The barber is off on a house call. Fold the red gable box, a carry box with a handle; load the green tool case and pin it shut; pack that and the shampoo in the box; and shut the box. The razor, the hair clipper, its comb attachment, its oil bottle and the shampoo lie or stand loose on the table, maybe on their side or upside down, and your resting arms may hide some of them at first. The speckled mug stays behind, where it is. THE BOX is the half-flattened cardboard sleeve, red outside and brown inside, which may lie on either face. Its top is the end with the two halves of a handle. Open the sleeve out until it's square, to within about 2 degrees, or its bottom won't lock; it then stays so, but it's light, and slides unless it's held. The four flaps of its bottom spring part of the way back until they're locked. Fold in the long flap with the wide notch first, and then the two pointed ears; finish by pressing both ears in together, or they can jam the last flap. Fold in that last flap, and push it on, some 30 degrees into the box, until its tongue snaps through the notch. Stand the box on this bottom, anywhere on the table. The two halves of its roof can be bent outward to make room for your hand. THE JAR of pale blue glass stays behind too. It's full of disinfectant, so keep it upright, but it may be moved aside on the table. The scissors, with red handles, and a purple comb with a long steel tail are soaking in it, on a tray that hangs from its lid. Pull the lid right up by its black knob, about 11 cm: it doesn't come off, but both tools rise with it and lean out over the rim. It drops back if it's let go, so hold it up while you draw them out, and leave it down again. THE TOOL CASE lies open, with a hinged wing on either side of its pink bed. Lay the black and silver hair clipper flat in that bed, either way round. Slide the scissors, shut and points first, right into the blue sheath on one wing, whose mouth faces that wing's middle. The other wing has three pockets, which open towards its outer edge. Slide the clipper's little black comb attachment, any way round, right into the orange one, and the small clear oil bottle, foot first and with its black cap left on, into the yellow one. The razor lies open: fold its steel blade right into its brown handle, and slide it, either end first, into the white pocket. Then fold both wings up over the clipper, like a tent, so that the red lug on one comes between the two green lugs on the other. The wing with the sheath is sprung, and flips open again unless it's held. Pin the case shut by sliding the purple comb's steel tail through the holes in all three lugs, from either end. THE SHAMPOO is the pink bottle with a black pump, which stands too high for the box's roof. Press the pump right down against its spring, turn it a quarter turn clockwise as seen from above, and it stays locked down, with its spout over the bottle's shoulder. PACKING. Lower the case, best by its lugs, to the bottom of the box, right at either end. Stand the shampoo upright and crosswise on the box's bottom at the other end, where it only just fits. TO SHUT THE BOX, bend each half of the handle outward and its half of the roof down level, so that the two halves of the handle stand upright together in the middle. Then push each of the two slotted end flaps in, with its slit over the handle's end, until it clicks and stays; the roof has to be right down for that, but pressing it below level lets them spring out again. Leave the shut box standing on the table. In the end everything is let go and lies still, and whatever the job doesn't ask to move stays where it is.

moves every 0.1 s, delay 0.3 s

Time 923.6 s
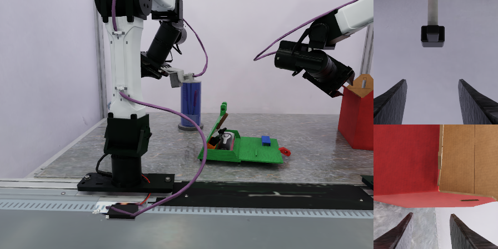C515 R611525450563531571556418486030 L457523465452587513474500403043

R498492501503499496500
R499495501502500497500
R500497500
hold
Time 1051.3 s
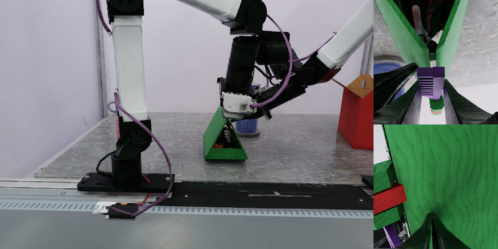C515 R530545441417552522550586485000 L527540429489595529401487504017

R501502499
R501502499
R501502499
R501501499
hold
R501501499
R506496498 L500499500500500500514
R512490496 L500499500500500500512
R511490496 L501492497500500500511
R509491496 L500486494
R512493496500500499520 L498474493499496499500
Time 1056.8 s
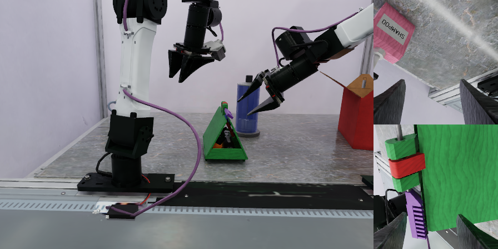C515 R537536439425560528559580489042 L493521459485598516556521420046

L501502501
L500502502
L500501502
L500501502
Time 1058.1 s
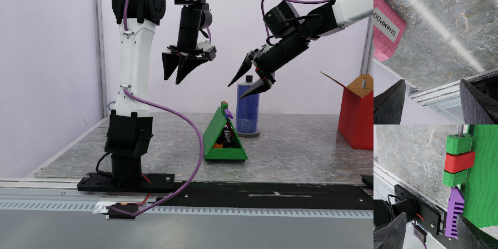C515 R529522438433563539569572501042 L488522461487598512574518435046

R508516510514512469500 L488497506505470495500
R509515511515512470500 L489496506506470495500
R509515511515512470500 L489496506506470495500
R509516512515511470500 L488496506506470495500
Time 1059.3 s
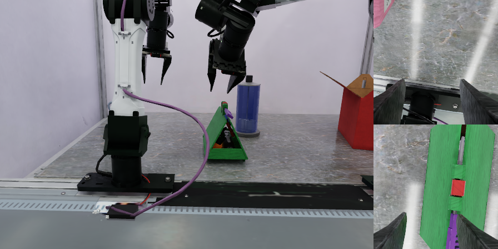C515 R520525440490567574599510504042 L472524465489599510599510513046

R512506508504505495500 L486495498507470496500
R511507507503505495500 L486494498507470496500
R509507506502504495500 L486495497507470496500
R507508504501503496500 L486495497507470496500
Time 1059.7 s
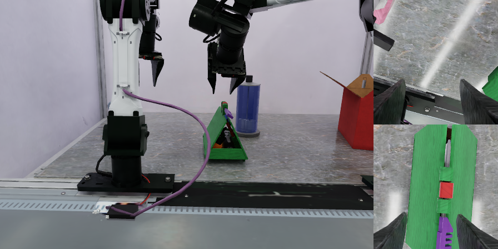C515 R522525441496565576600505502042 L467526465490599509593506537046

R504507503501502497500 L486496497507470496500
R502503501 L486495497507470497500
L485495497507469497500
L485495498507469497500
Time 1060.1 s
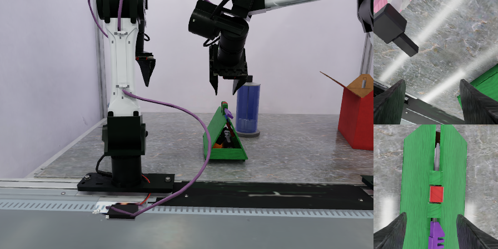C515 R524526442501564577600501499042 L461526465490599509576501565046

L486496498507471497500
L488496498507474497500
L491495498506478498500
L495494499506485499500
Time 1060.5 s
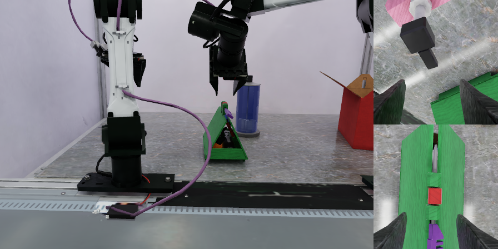C515 R524526442501563578600501498042 L455527464490599510555497584046

L496493499505487499500
L496494498505487499500
L494495497505485499500
L493495497505484499500
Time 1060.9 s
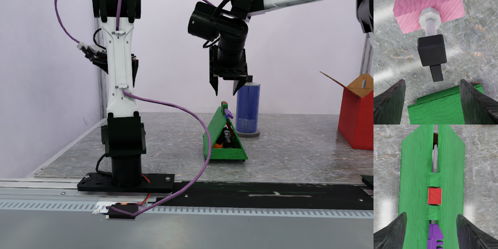C515 R524526442501563578600501498042 L452528464491599511541494591046

L495494497504488499500
L498493498504492500500
L501493498503495500500
L502494498503497501500
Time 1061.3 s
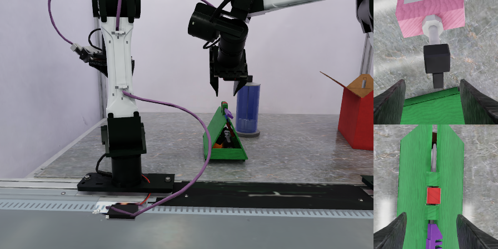C515 R525527442502563578600500498042 L450528464491599512528492595046

L502494498503497501500
L502493498503498501500
L502494498
L501496498
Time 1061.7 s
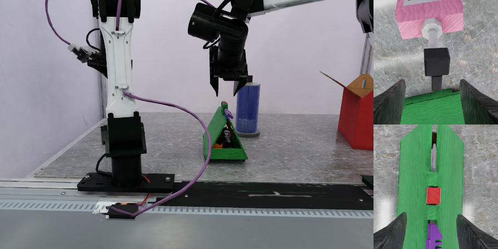C515 R525527442502563577600500498042 L449528464491599512526491596046

hold
hold
hold
hold
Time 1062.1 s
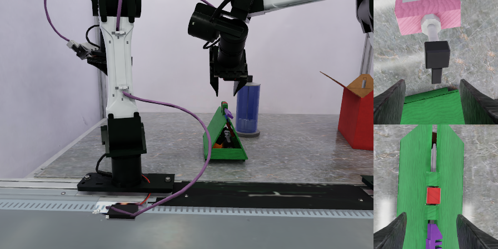C515 R525527442502563577600500498042 L450526464490598515524488596046

hold
R499510503 L499506503496500499500
R499517506 L499511504493501499500
R499518507 L499512504492501499500
R498515509 L498511505492501498500
R496511510500501503500 L498506504493501499500
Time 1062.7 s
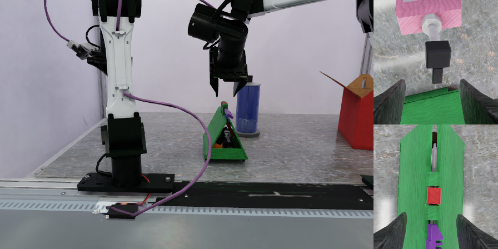C515 R525528442502563577600499498042 L450527464490598514524489596046

R496512509 L498502504494501500500
R497510508 L499502502494501500500
R497511506 L499502501494501500500
R498511506 L500503500495501500500
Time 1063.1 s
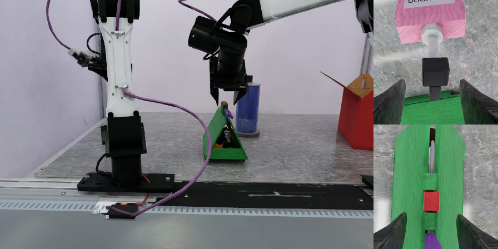C515 R525534444502563578600499497042 L449531466492599508524494597046

R497511506 L500504500496501500500
R498512505 L500505499497501501500
R498511505 L500505499497501501500
R498509504 L500505498497501500500
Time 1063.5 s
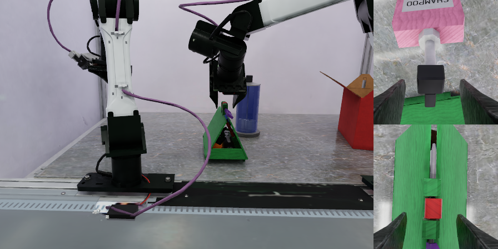C515 R525536445502563578600500497042 L449533466493600505524497597046

R498507503 L501505498496501500500
R498506503 L501505498496501500500
R499506502 L501505498497501500500
R499506502 L501505498497501500500
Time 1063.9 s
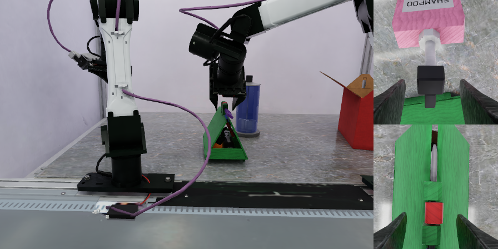C515 R525537445501562578600501497042 L449533466493600505524497597046

R500506502 L501504498497501500500
R500505501 L501504498497501500500
R499503500 L500502498
L500500498
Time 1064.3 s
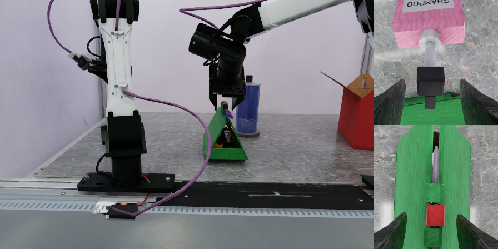C515 R525538446501563578600501497042 L449533466493600504524498597046

L500498499
L500498499
L500498499
L500498499
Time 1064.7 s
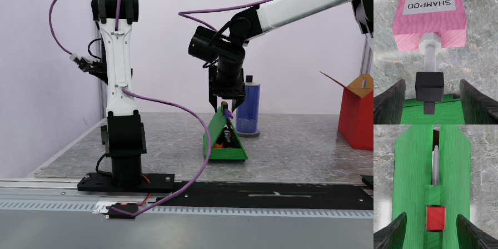C515 R525539446502564577600500497042 L449534466493600503524499597046

L500498500
L500498500
L500498500
L500498501
L500498501
L500498501
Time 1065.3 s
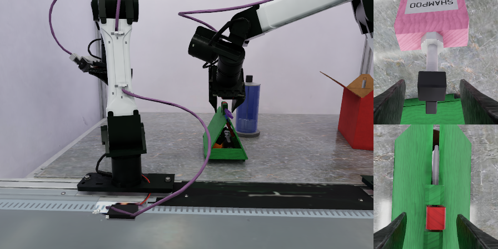C515 R525539446502564577600500497042 L449534466493600502524500597046

L500498501
L499498501
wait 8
R500499501500500500460 L500500500500500500460
R500499501500500500460 L500500500500500500460
R500499500500500500472 L500500500500500500466
R499499500500500501488 L500500500500500500480
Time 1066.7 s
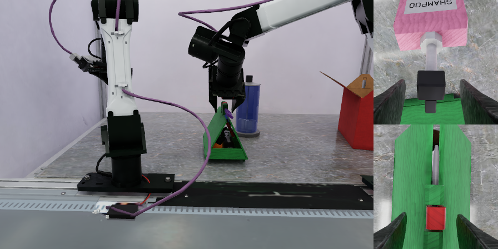C515 R525539446502564577600500497035 L449534466493600502525500597040

R499499500500500501488 L500500500500500500480
R499499500500500501488 L500500500500500500480
hold
hold
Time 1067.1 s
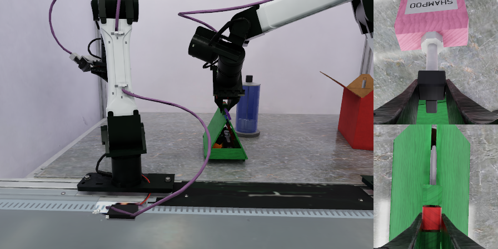C515 R525539446502564577600500497014 L449534466493600502525500597021

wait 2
R499492500 L500505500
R499484500 L500511500
R499477500 L500516500
R500470500 L500522499
R513463501502499501490 L500524499
R525458501504497501490 L501523499
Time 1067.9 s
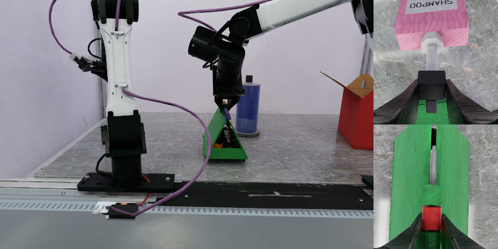C515 R525539445502565576600499498014 L449535466493600502525500597021

R533457500504496501490 L501520499
R542449500505494503490 L501519499
R544443503506494504490 L501520499
R540447505506494505490 L501520499
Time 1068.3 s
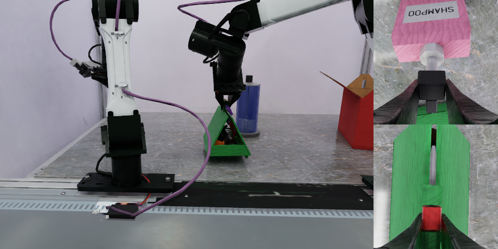C515 R527536443501568573600496502014 L449539466493600502525500597021

R538449506506494504490 L501517499
R537454506506493503490 L501513499
R534459505505493502490 L501510498
R535457507505492502490 L501510498
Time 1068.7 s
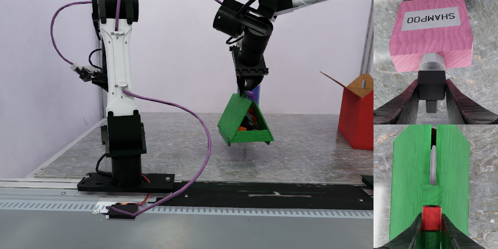C515 R538526442496567574600498507014 L449542466493600502525500597021

R535454508505491503490 L501508499
R533456508505491503490 L501506499
R533454511505491502490 L500506499
R530454513505490502490 L500506499
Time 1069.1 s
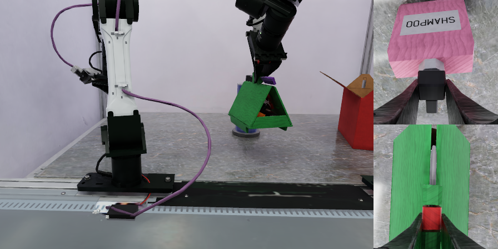C515 R549515443490567573599498515014 L449544466492600503525499597021

R525456514504490502490 L500506499
R521448518505489504490 L501506499499506500490
R516439521507487506490 L501506500499512500490
R513438522508487507490 L500506500499515500490
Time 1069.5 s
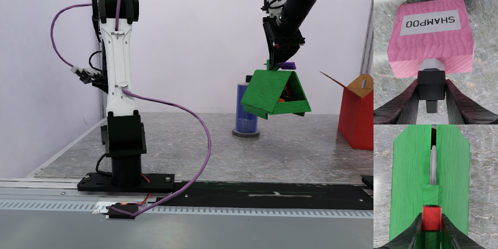C515 R559509446487569571597495522014 L449544466492600503525499597021

R510437524508487507490 L500506500498519501490
R508440526508486506490 L500506500498521501490
R504446525507487505490 L500506501498521501490
R500451529506487504490 L499506501498521501490
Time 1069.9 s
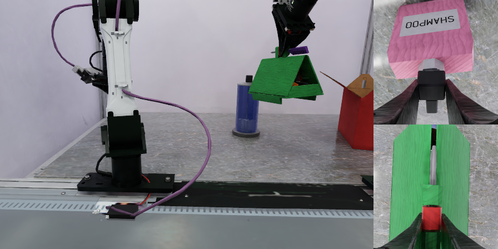C515 R565497452480569569595496530014 L449544466493600504534498594021

R498454530505486503490 L498506501497522501490
R497456527505486504490 L498506501497521501490
R510464526507494505490 L498506501497522501490
R523472523507501505490 L498506501497523501490
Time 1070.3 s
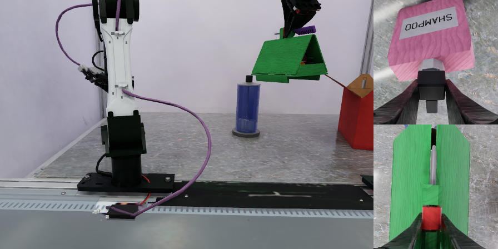C515 R569486460474570567592497539014 L450543466494600507551497586021

R526478518507504504490 L498506501497521501490
R531477520508507504490 L499506502496522501490
R531475523510509505490 L499506502496523501490
R526474522511508506490 L499506502496521500490
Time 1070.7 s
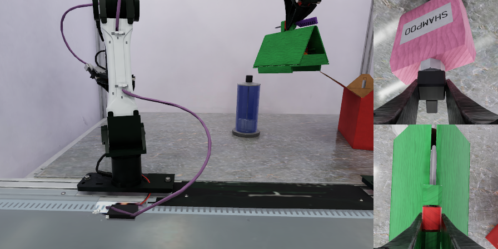C515 R575483467475572565592497538014 L450543466494599508566497575022

R530474523511510506490 L499506502496522500490
R532473523511510505490 L499506501496522500490
R529473521512509505490 L499506501496521500490
R533473521512510505490 L500506501496522500490
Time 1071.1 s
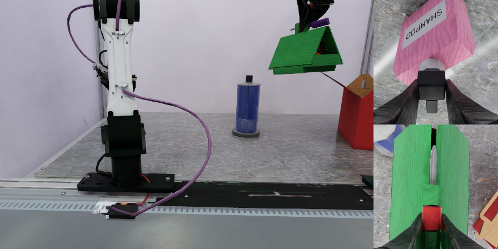C515 R585483470482572567596497529014 L450543466495599509578498563022

R535474520512510504490 L500506501496523500490
R531474519512509504490 L500506501496520500490
R534474518512510503490 L500506502496521500490
R536474517512510503490 L500506501496522500490
